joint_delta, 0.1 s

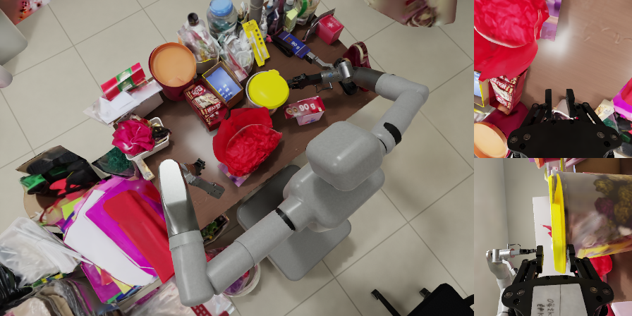R joints 27 69 -59 -73 125 48 51, 430 -260 166, 46 89 -2, -4 0 -100, 31. L joints 6 109 -10 -112 -14 -50 -65, 329 289 290, 10 -32 -94, -28 90 -34, 19. Camera 8 364 1467, 22 -17 -96, -62 -78 0

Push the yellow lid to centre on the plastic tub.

R492527500472515495494501 L500500500500500500500499
